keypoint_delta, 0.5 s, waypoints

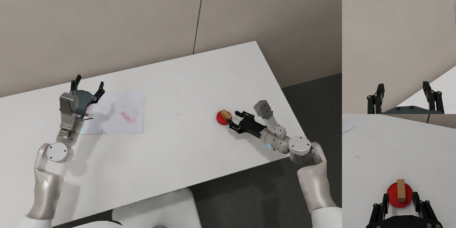R 253 762 325, -57 50 65, 75 0 66, 45. L -277 616 397, 23 -7 97, 95 21 -21, 72. Camera 827, 0 91 41, 100 0 0

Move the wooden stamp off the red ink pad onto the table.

R485531518501499503502499502
